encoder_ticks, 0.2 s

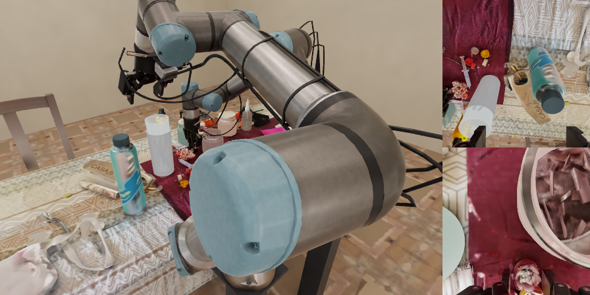R joints 100 -56 92 -126 -90 -75, 620 -3 26, 0 0 -100, -100 8 0, 39. L joints 73 -127 112 -103 -83 -17, 371 314 425, 47 -1 -88, -3 100 -2, 87. Camera -324 626 688, 66 -56 -50, -65 -76 0
3187,1412,3099,609,1022,1197,39,2882,608,3319,881,1109,1859,87

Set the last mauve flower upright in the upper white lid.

3187,1415,3100,607,1021,1197,38,2882,608,3319,881,1109,1859,88
